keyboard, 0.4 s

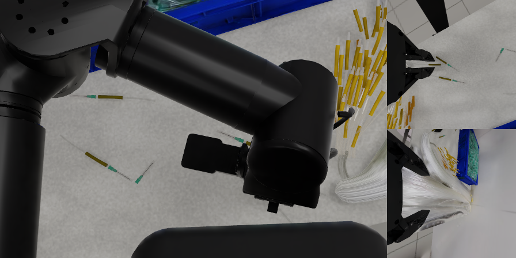R 437 699 103, -26 59 77, 94 -2 34, 103. L -1 839 61, 0 100 -1, 24 1 97, 19. Camera 866, -17 97 18, 99 17 0

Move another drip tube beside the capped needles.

L> f7
